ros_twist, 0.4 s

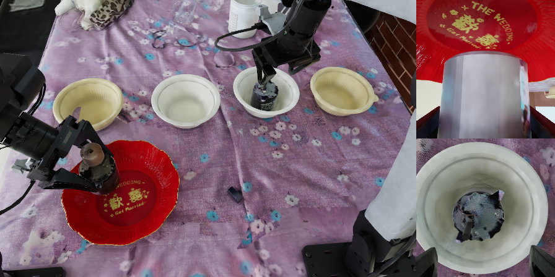R 373 -213 112, 14 5 -99, 33 -94 0, 76. L 168 146 99, -21 -71 -67, 96 -27 -1, 64. Camera -82 -6 557, 55 -8 -83, -9 -100 4

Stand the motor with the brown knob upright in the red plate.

right_twist: {linear: {x: 0.000, y: 0.000, z: 0.000}, angular: {x: 0.00, y: 0.00, z: 0.00}}
right_gripper: {position: 0.076}
left_twist: {linear: {x: 0.001, y: 0.002, z: -0.027}, angular: {x: -0.04, y: -0.06, z: 0.01}}
left_gripper: {position: 0.023}
